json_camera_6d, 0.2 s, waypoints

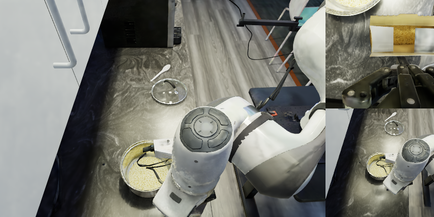R 58 246 555, 0 63 77, 99 -8 7, 0. Camera 739, 0 -65 -76
{"arm": {"position": [0.058, 0.246, 0.555], "rotation": [-0.107, -0.769, 0.631, 0.994, -0.081, 0.071], "gripper": 0.000}}

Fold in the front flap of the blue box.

{"arm": {"position": [0.063, 0.229, 0.578], "rotation": [-0.109, -0.757, 0.644, 0.994, -0.081, 0.073], "gripper": 0.000}}
